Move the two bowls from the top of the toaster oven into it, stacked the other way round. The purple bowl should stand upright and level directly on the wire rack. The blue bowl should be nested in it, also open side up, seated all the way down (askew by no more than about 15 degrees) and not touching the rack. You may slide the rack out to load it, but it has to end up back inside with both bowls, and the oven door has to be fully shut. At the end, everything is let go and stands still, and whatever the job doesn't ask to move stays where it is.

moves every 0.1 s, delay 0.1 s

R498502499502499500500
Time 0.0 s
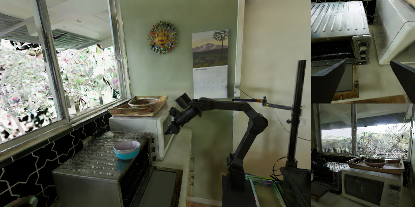C513 R507585451429564528536500593087

R494508495506495499500
R489516488512490498500
R486522482517485498500
R485528477522482498500
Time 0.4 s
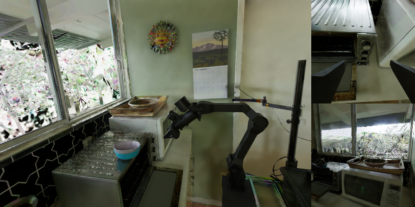C513 R504590448427563528527489596086

R486531472525480499500
R489533468527479499500
R494533468527480500500
R499532469526481500500
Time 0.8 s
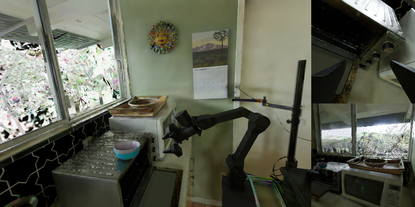C513 R499603437421555526499456590087

R502528471523483500500
R504523475520486501500
R505517482515490501500
R504510490509494500500
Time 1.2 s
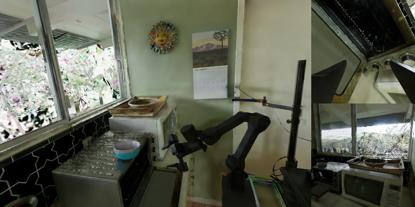C513 R500613426415547523480431569087

R502504496504498500500
R501501499
hold
hold
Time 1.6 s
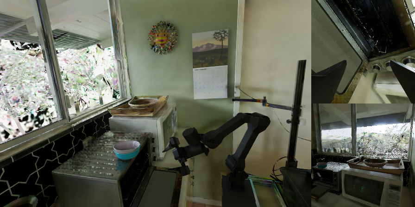C513 R501615424414546523478427564087

hold
R496499499501499500500
R487498496505495500500
R475498493511491499500
R463498491516487499500
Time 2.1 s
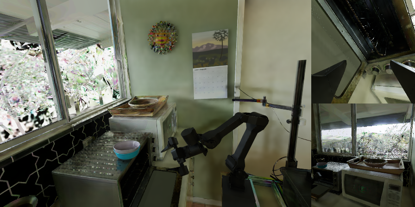C513 R497614423413545521475424560087

R456501490520485499500
R454505490521484500500
R456508489521484500500
R460510491519486501500
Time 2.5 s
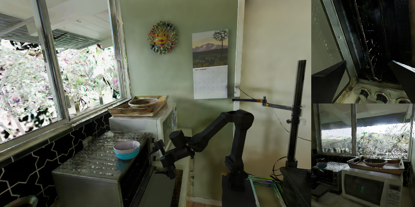C513 R478616419410542513463411528087

R469509492516489501500
R481507495510493501500
R492503498504497500500
R498501500
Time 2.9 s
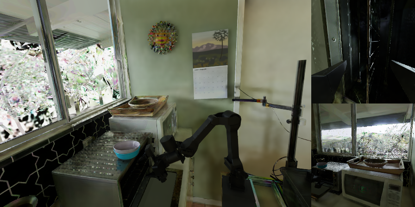C513 R469619417408539509461408510087

hold
hold
hold
R500500499500500500460
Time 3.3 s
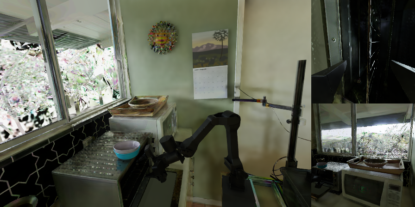C513 R469619417409540509461408510087

R499500500500500500460
R499500500500500500460
R500500500500500500460
R500500500500500500472
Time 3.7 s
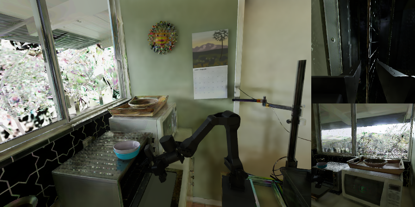C513 R469619417409540509461408510022

R500501500500500500486
R500500499500500500494
R500501500500500500494
R505500499500500500494
R510501497
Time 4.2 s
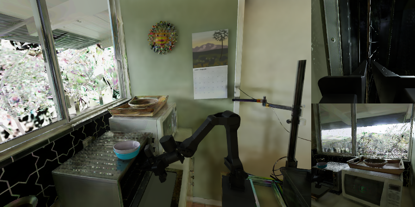C513 R469619417408539509461408509007

R513501497
R513500497
R513501497
R513501497
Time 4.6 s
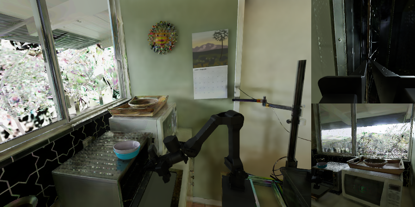C513 R474619416409539509461408509007

R513501496
R514501496
R513501497
R513501497
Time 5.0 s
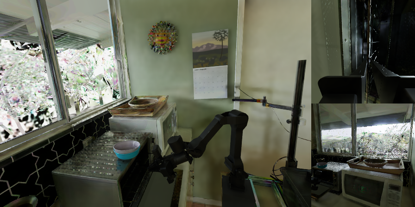C513 R480619415408539509461408509007

R513501497
R513501496
R513501496
R513501497
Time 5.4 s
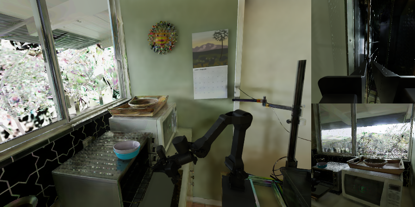C513 R484619413408539509462408509007

R508501498
R508501498
R509501498
R508501498
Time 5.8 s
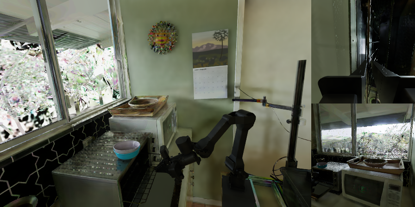C513 R488619412408539508462408509007

R507501498
R508500498
R508501498
R506501499
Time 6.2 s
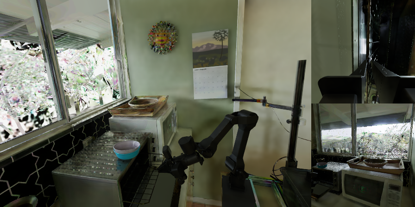C513 R491619412408539508462408509007

R505501499
R505501498
R506501499
R505501499
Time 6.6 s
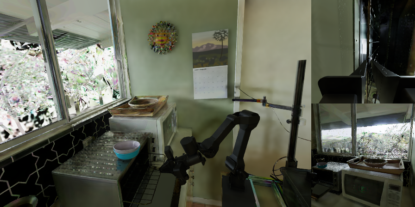C513 R493619411408539509462408509007

R505501499
R504501499
R505501499
R505501499499500499494
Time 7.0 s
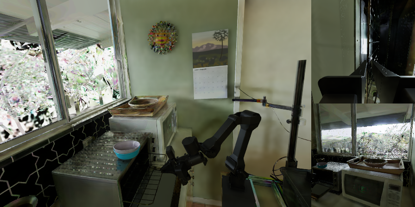C513 R494619411408539509462408509007

R505501499
R505500499
R505501499
R504500499
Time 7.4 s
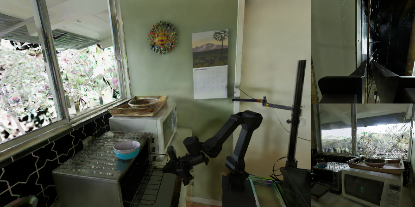C513 R496619410409540508461408509007

R503501499
hold
hold
hold
